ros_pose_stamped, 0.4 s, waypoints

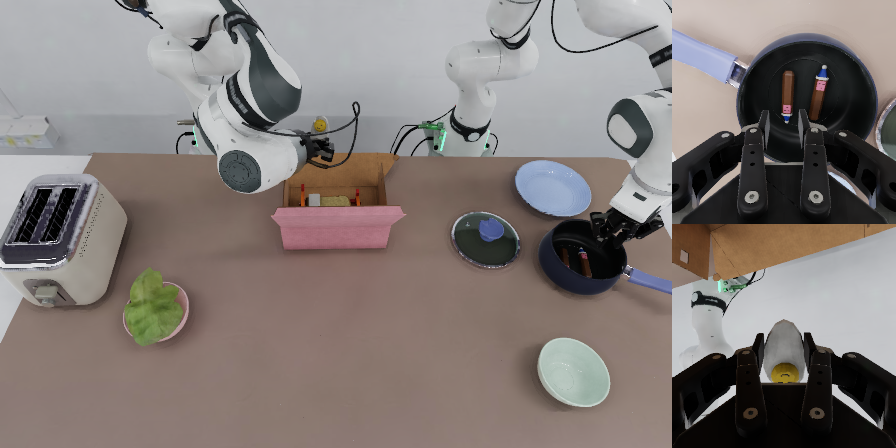R 342 -67 231, -78 32 -54, -39 -92 3, 40. L 538 582 123, 3 9 -100, -11 -99 -9, 32. Camera 1052 -32 900, -58 1 -81, 0 100 2
right_pose: {position: {x: 0.3418, y: -0.0667, z: 0.2313}, orientation: {x: -0.857, y: 0.185, z: 0.474, w: 0.082}}
right_gripper: {position: 0.0402}
left_pose: {position: {x: 0.5384, y: 0.5821, z: 0.1234}, orientation: {x: -0.997, y: 0.055, z: -0.013, w: 0.046}}
left_gripper: {position: 0.0321}

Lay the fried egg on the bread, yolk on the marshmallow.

right_pose: {position: {x: 0.3447, y: -0.0733, z: 0.2168}, orientation: {x: -0.917, y: 0.003, z: 0.395, w: 0.057}}
right_gripper: {position: 0.0001}
left_pose: {position: {x: 0.5351, y: 0.5882, z: 0.1235}, orientation: {x: -0.996, y: 0.058, z: -0.005, w: 0.062}}
left_gripper: {position: 0.0319}
